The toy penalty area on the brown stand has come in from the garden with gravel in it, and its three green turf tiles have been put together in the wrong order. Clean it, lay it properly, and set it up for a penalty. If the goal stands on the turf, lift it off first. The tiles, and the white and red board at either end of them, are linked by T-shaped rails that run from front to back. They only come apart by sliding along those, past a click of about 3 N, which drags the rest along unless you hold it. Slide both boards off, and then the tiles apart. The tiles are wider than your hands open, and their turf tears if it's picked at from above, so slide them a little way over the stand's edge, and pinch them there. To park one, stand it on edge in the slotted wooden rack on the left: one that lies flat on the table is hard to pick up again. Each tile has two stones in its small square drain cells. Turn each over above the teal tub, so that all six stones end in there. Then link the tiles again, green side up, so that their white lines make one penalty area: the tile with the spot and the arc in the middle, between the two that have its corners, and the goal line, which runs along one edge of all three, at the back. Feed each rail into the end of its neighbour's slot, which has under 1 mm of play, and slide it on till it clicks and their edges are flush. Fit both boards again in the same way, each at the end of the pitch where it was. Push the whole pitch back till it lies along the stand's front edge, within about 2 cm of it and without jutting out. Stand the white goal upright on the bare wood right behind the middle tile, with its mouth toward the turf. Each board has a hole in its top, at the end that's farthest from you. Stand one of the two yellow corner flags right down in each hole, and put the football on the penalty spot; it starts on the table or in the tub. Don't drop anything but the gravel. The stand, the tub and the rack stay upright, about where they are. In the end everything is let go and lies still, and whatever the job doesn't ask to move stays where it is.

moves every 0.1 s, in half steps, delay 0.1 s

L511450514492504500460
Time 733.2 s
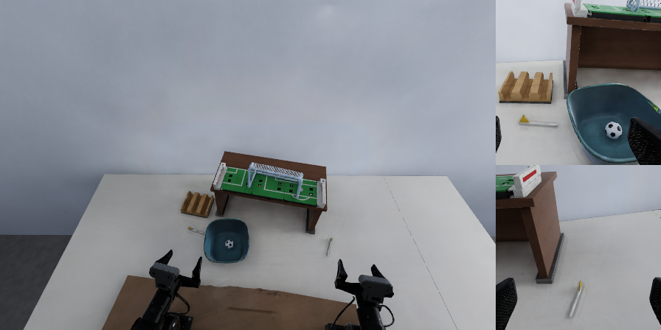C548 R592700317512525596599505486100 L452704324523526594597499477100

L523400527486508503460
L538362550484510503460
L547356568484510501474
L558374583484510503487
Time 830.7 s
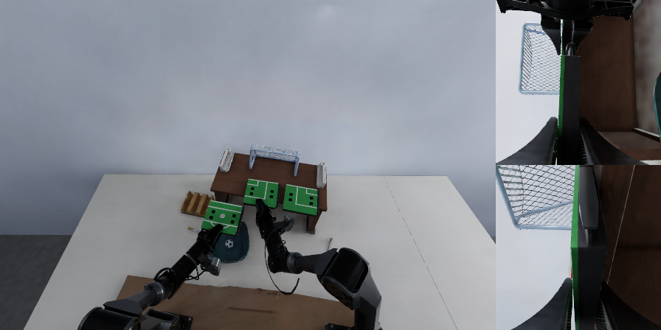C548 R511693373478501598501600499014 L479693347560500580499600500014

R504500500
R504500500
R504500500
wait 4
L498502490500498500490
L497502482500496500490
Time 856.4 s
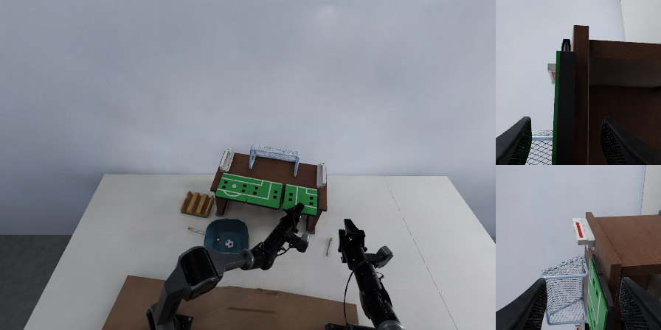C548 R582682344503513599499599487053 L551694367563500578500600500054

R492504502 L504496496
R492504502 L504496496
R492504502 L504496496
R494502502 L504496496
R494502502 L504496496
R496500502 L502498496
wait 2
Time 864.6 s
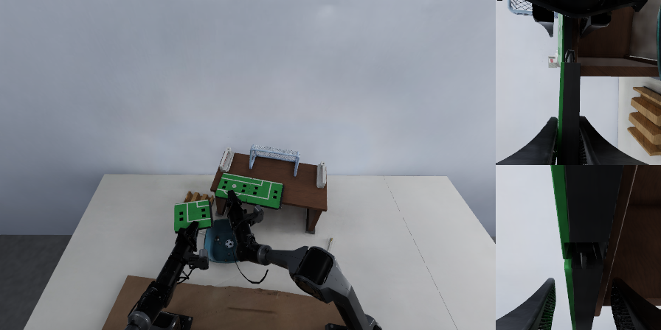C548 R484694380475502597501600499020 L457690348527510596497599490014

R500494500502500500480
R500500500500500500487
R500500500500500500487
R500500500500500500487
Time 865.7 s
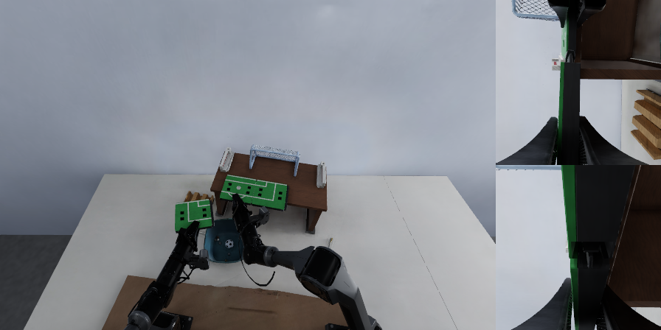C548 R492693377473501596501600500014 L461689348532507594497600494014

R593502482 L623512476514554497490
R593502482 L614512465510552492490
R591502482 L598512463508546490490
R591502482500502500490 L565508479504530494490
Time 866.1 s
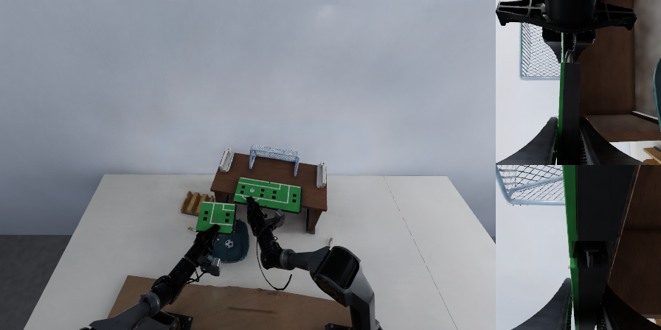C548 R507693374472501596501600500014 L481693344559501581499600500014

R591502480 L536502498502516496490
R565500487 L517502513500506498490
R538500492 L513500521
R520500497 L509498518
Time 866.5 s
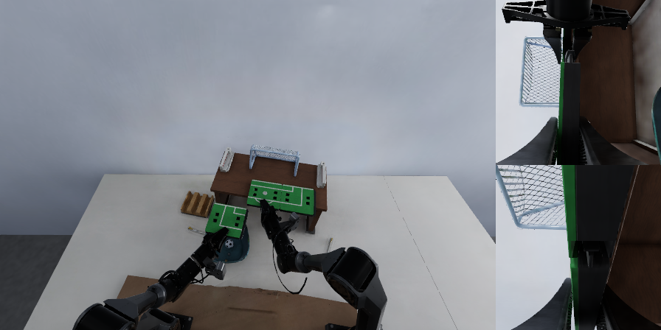C548 R515693372472501596501600500014 L484693345563500577500600500014

R514500497 L505496512
R514500497 L502498506
R514500499 L502498504
R514500499 L502498504
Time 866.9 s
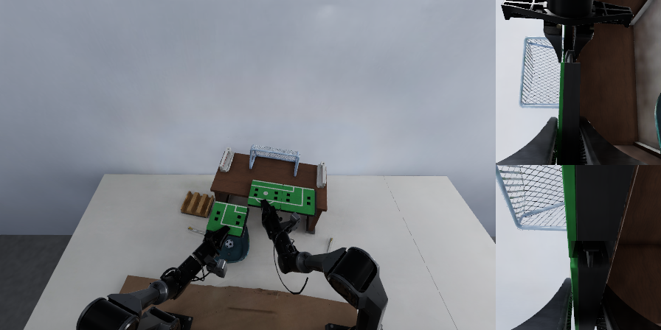C548 R515693372472501596501600500014 L485693346563500577500600500014

R514500497 L502498504
R514500497 L502498504
R514500499 L502498504
R512500499 L502500504
R512500499
R514500499
R512500499
R512500499
R512500499
R512500499
R514500499
R512500499
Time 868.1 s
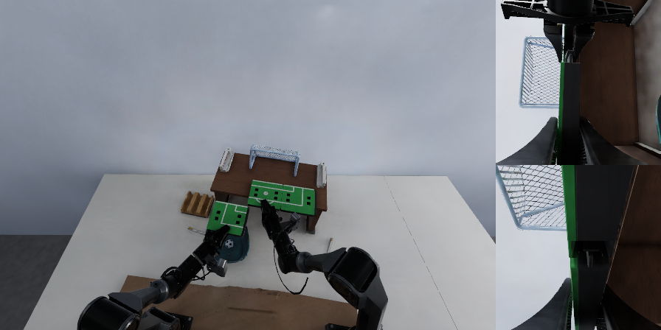C548 R516693372472501596501600500014 L485693346563500577500600500014

R510500500
R508500500
R508500500
R508500500
R508500500
R508500500
R506500502
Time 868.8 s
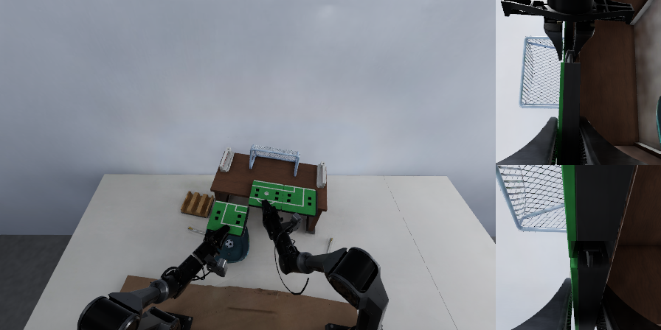C548 R516693371472501596501600500014 L485693346563500577500600500014

hold
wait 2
L500500506
L501500512
L501500512
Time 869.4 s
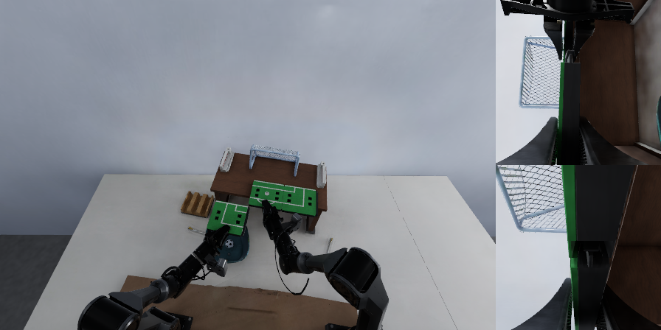C548 R517693371472501596501600500014 L485693347563500578500600500014

L501500512
L503500512498498500490
L507500512
L507502512
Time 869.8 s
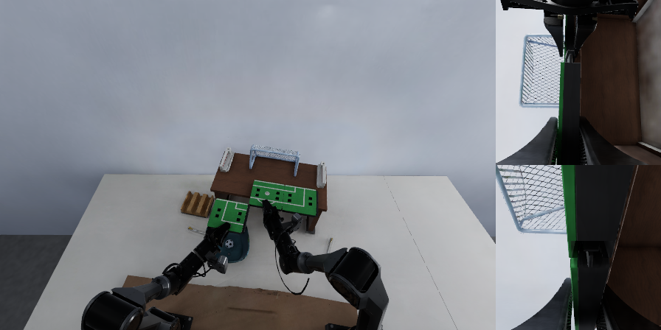C548 R517693372473501596501600500014 L485692349563499578500600501014

L509504512
L511504512
L507504514
L503504516
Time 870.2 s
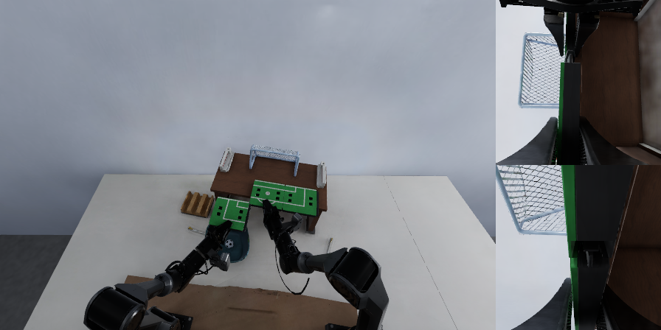C548 R517693372473501596501600500014 L487693351562499578500600501014

L501504516
L501504516
L501504516
L499502514
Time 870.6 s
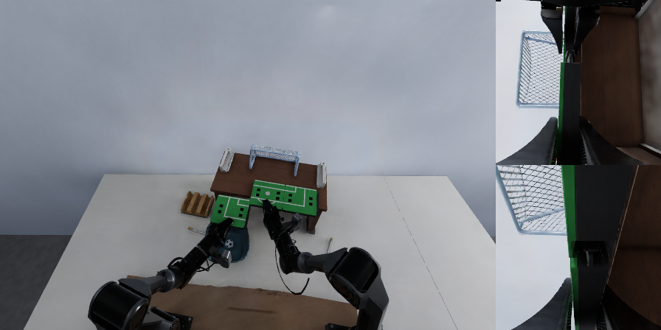C548 R517693372473501596501600500014 L487693354562500578499600500014

L499500514
L497502514500502498490
L497502514
L499500514
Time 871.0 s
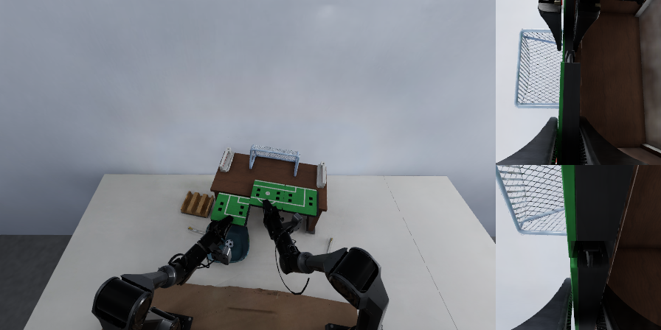C548 R517693372473501596501600500014 L487693356563499578499600501014

L499500516
L499500516
L499502518
L499500518
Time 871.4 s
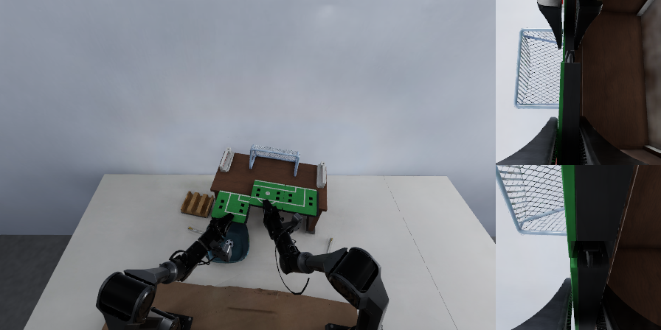C548 R517693372473501596501600500014 L488693359563499577500600501014

L499500516
L499500516
L499500518
L499500518
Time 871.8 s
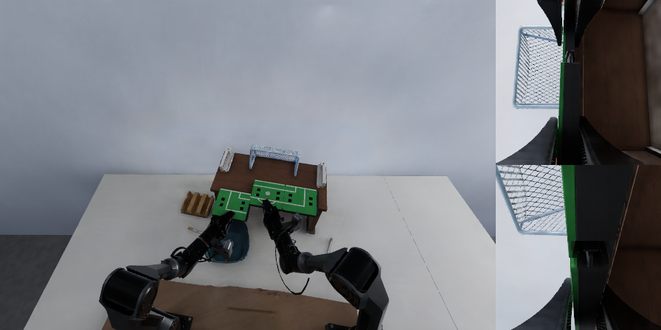C548 R517693372473501596501600500014 L488693361563499577500600501014

L499502518
L499500520
L499500518
L499500518
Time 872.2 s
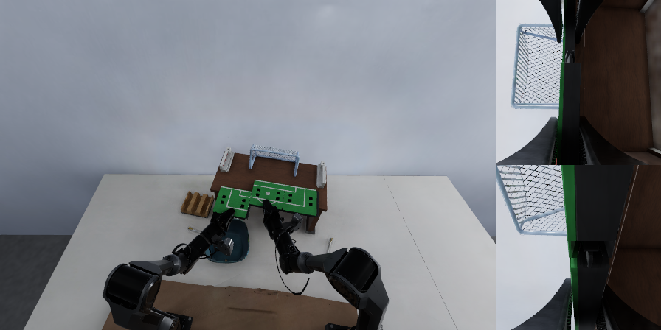C548 R517693372473501596501600500014 L489693364563499577500600501014

L499500520
L497500520
L497500520
L497500522
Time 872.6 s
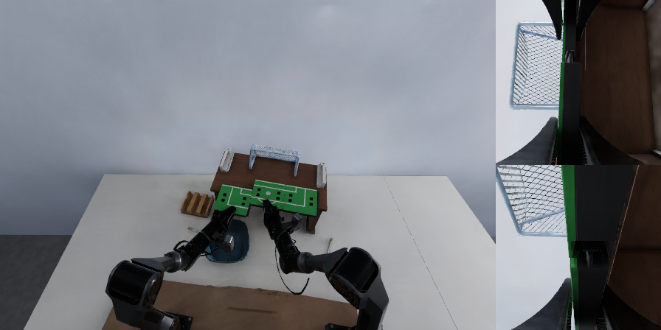C548 R518693372474501596501600500014 L489693366564499577500600501014

L497500520
L497500522
L497500522
L497500520
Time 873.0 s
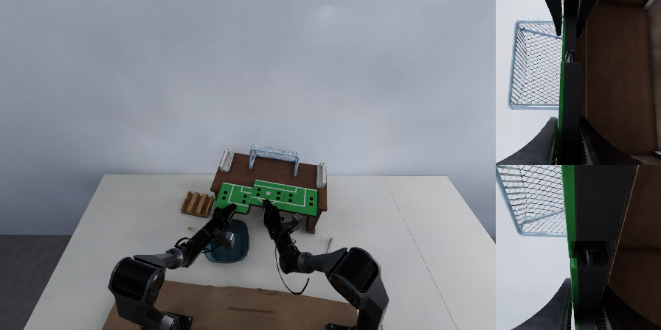C548 R518693372474501596501600500014 L490693369564499577500600501014

L497500520
L497500522
L497500522
L497500522
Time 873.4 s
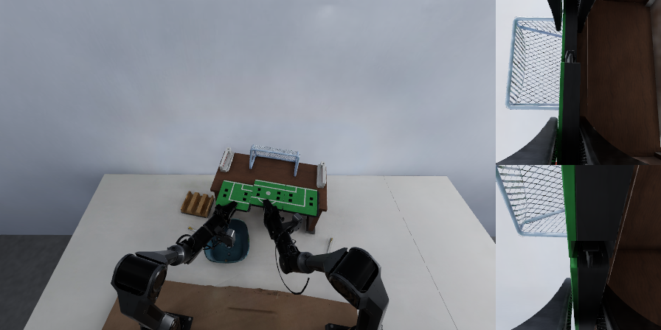C548 R518693372474501596501600500014 L491693371564499577500600501014

L495500522
L495500520
L495500520
L495500522
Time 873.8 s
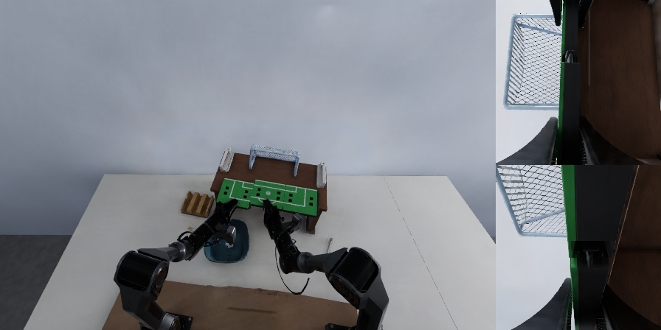C548 R518693372474501596501600500014 L491693374564499577500600501014

L495500522
L495500522
L495500522
L495500522
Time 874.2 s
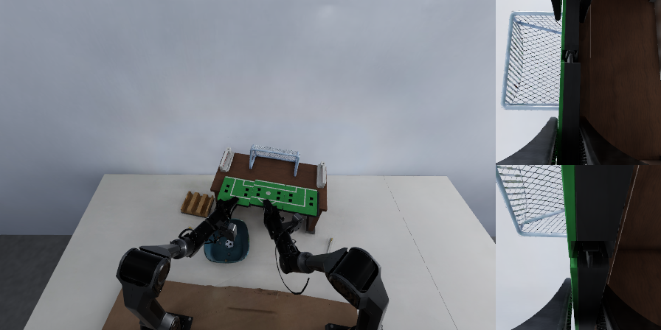C548 R518693372474501597501600500014 L492693377564499577500600501014

L495500516
L493500512
L492500508
L492500508
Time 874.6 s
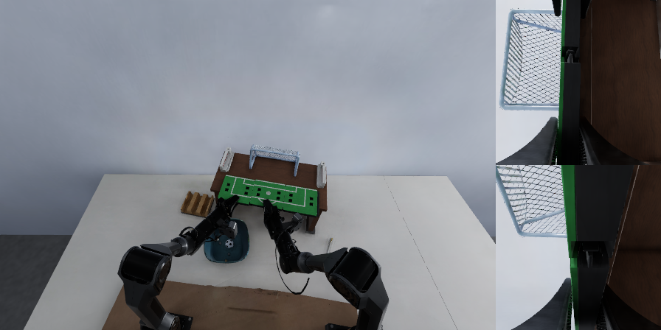C548 R518693372474501596501600500014 L492693378564499577500600501014

L492500508
L492502506
L492502506
L492500506
L492500506
L492502506
L492500506
L492500506
L492502506
L492500506
L492500506
L492500506
L492502506
L492502506
L492500506
L492500506
L492502506
L492502506
L492500506
L492502506
L492502506
L492500506
L492500508
L492502510
L493502512
L492502510
L492502506
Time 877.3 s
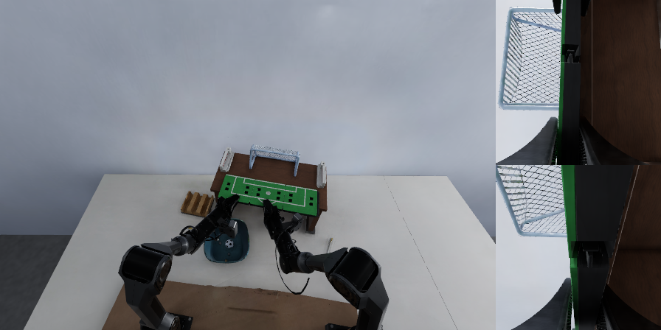C548 R518693372474501596501600500014 L492693379564499577500600501014

L492500506
L492500506
L492500506
L492502506
L492502506
L492500506
L492500506
L492502506
L492502506
L492500506
L492502506
L492502506
L492502506
L492500506
L492500506
L492502506
L492502506
L492502506
L492500506
L492500506
L492502504
L492502504
L492502504
R500500500500498500540 L492502504498496500540
R500500500500498500540 L492500504498496500540
R500500498500500500532 L496502502498498500532
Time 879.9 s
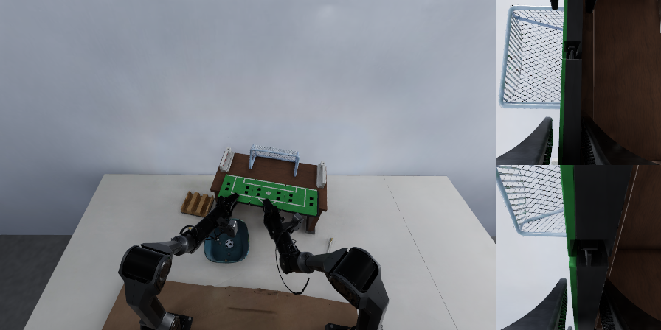C548 R517693372472501596501600499041 L491692380562498578501600501042

R500498500500500502512 L504508496498502502512
R502496502 L506510492
R504496502 L508510492
L508512490
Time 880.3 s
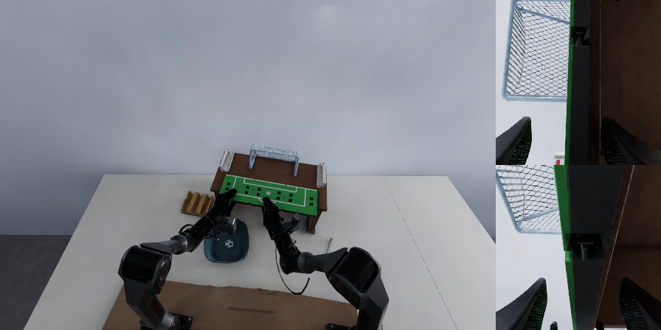C548 R517694371472501596501600499053 L490692381562498579501600502054

R502496502 L510510490
R502496502 L484512459
R502496502 L461514428496502502500
R459494490500508502500 L443504429478492491500
R417494480500514502500 L441490443463484480500
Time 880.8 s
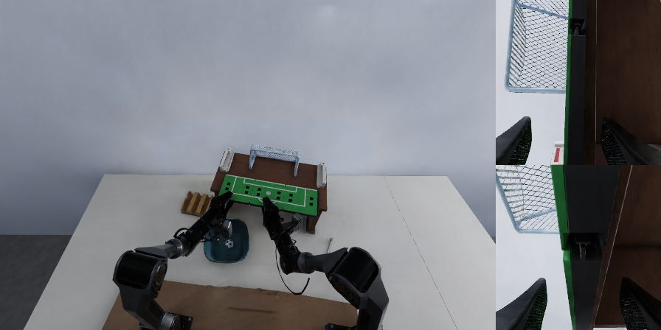C548 R516693371472501596501600499053 L483691375559499581502600500054

R388496495500522500500 L438480469444470463500
R389498517500526500500 L433482483434460451500
R414500536500524500500 L436486499429454441500
R436502547498522500500 L442480511431452435500
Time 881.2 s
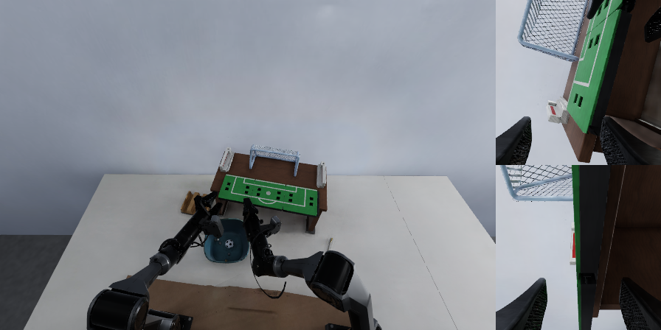C548 R495693372482500598500600500053 L471685372541512590529592474054

R468504534498514498500 L464476538437456433480
R489504519498508498500 L479474561441460433480
R500504506 L498476594443460435490
R502502504 L512486620443460435500
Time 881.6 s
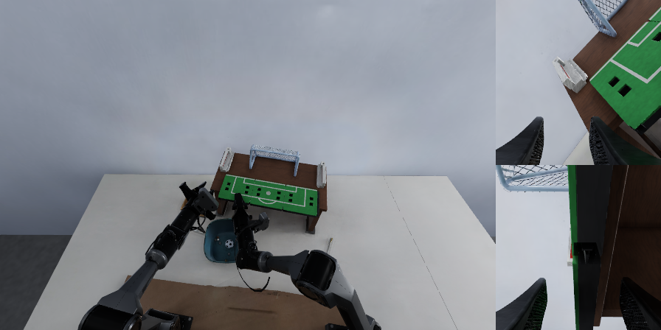C548 R491693376486500599501600500053 L465676383524527593568563464035

R502500504 L526502627443460435500
R504500504 L536512626441458433500
R504500504 L543528610445460437500
R502500504 L549538594449464442500
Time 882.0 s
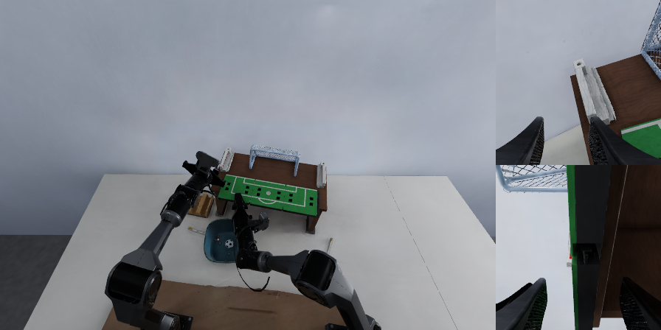C548 R491693376487501599501600500053 L469673406515546588594522473035

L543548568464478462500
L538552550477490481500
L529542525486500495500
L522528507492502500500
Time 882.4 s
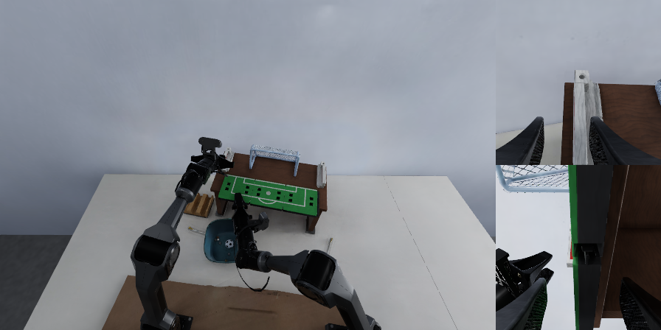C548 R491693376487501599501600500053 L474679417514556582598501482035

L518516495494504502500
L516510493
L516512491
L516514491496504504500
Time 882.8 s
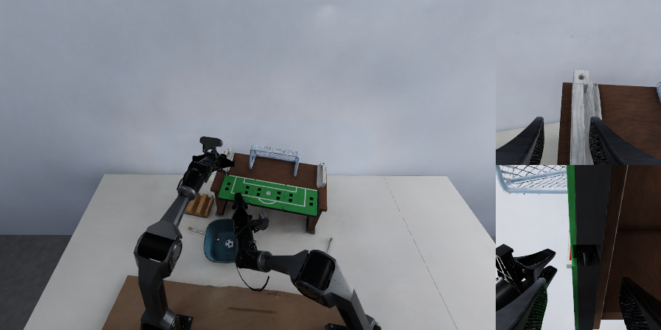C548 R491693376488501599501600499053 L474679417515556582598500483035

L516516491496504504500
L516516491496504504500
L516516491496504504500
L516516491496504504500
L516516491496504504500
L516516491496504504500
L512514493496504504500
L508516494496504504500
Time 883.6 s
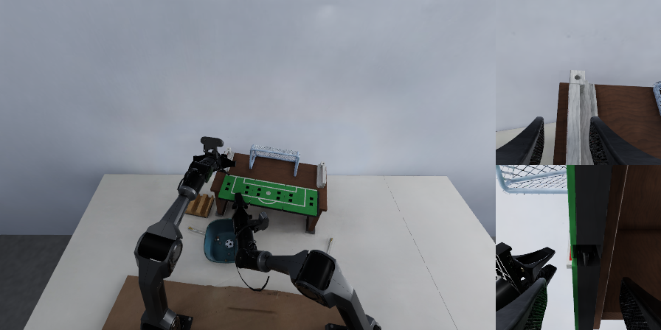C548 R491693376488501599501600499053 L475679417515556581598499482035

L508514494496504504500
L508514494496502504500
L508514494
L506514494
L508514494496504504500
L508514494496504504500
L508514494496504504500
L508514494
L506514494
L506514494
L506514494
R500500506 L508526502
R499500514 L512538507498504504500
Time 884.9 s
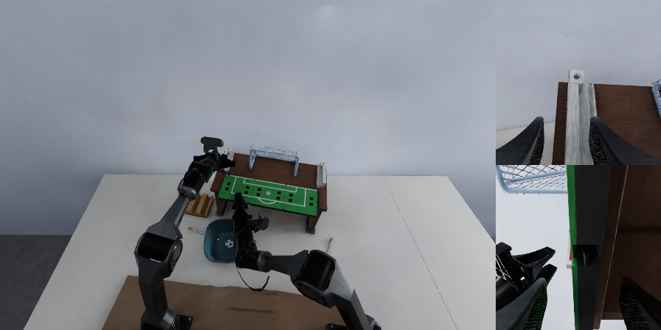C548 R491693376488501599501600499053 L475679417515556581598499482035

R497500512 L513548513498504504500
R500498510 L515550515498504504500
R504498506 L512538509498504504500
R504498506 L512532507
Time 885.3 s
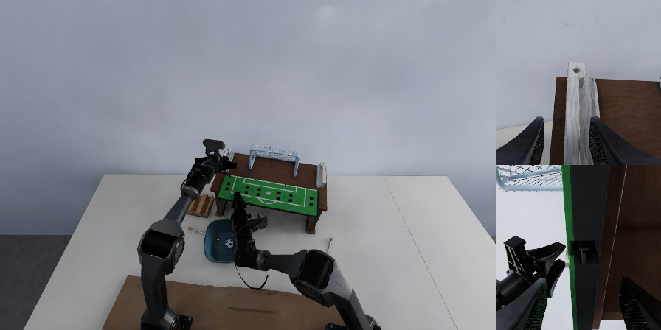C548 R490693377487501599501600499053 L476685419516557580598499481035

R504498506 L512528507
R504498504 L512528507
R504498504 L512526505
R504498504502500500460 L510520502
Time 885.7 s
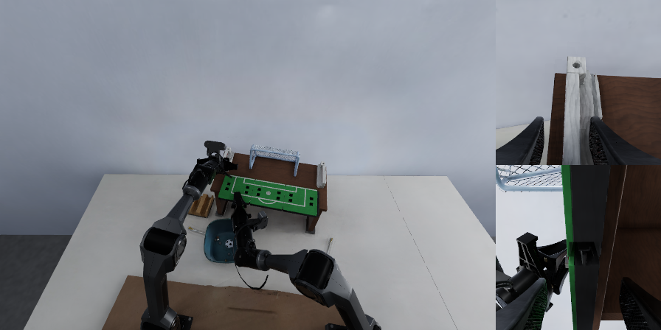C548 R491693377487501599501600499053 L477688421516558580598499481035

R504498504502500500460 L510514500
R504498504502500500461 L510512498500504504500
R504498504502500500480 L510510498500504504500
R504502504500500500487 L510510498500504504500
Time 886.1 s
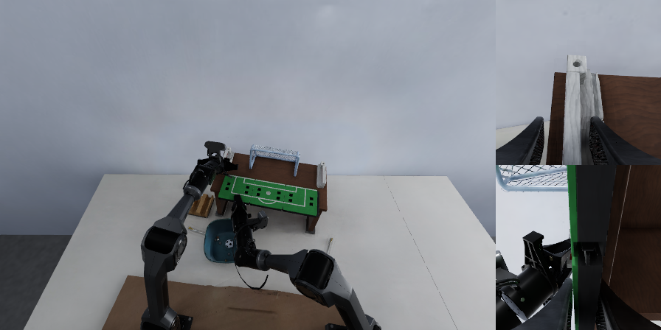C548 R491693377487501599500600499014 L477689421516557580598499481035

R504500504500500500487 L508510496500504504500
R502502504500500500487 L508510496500504504500
R504502504 L510510496500504504500
R504502504 L508508496500504504500
R504500504 L508510496500504504466
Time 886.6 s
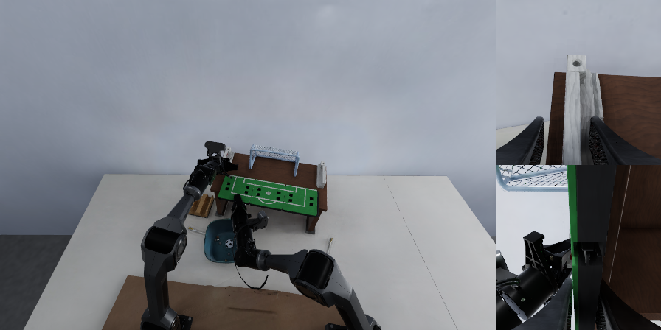C548 R491693377487501599501600499014 L477689421516557580598499481035

R504500504 L508510496500504504466
R504502504 L508508496500504504481
R504502504 L508508496500504504490
R504500504 L508508496500504504490
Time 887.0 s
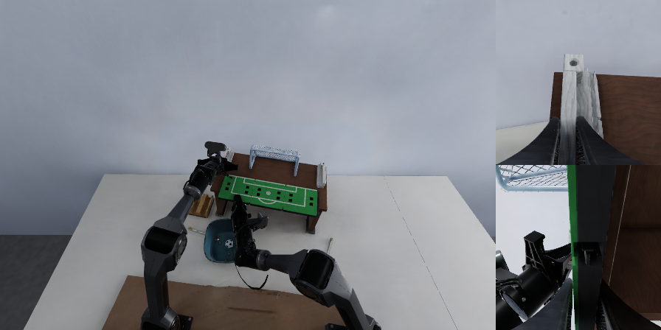C548 R491693377487501599501600499014 L477689421516557580598499481012

R504500504 L508508496500504504490
R504502504 L508508496
R504500504 L508508496
R504502508 L506502492
R505502512 L504498490498500504490
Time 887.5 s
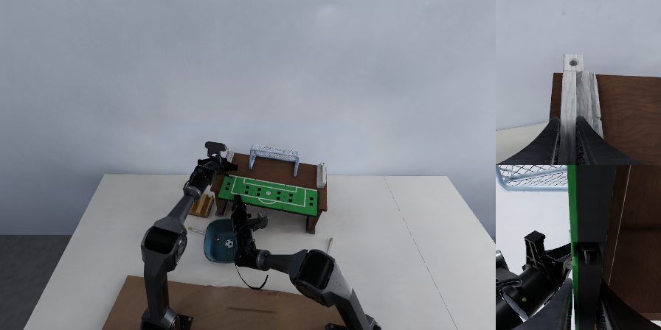C548 R491693377487501599501600499014 L477689421516557581598500480012

R505502512 L504498490
R504502510 L501498486
R504500508 L499498484
R504502508 L499498486
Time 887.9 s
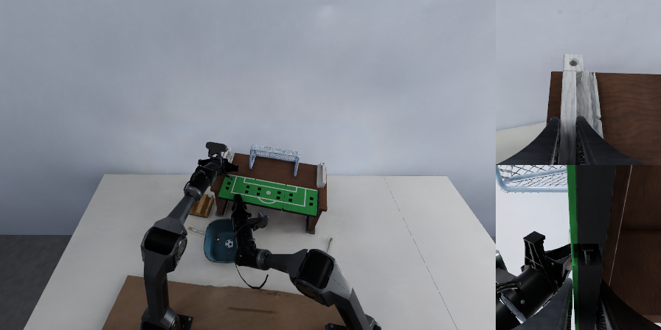C548 R491693378488501599501600499014 L477689420516557581598501480012

R504502508 L500498490
R504500508 L500498494
R504500508 L500498494
R504502508 L500498494
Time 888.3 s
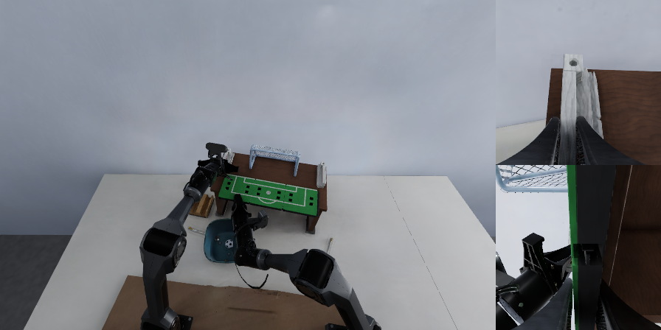C548 R491693378487501599501600499014 L477689419516557580598501480012

R504502508 L500498494
R504502508 L500498496
R504500506 L500498496
R504502506 L500498496
R502502506 L500498496
R502500506 L500498496
R502500506 L500498496
R502500504 L500498496
